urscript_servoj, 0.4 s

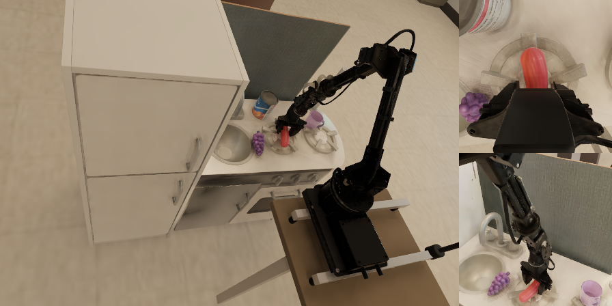R joints -7 41 24 4 26 0, 305 -39 40, -1 0 -100, -18 -98 0, 40. Camera -195 502 700, 49 -39 -78, -21 -92 32
servoj([-0.1239, 0.7103, 0.4121, 0.0683, 0.4557, 0.0000])
rq_move(56)

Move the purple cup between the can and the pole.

servoj([-0.1196, 0.7036, 0.4143, 0.0780, 0.4562, -0.0007])
rq_move(54)
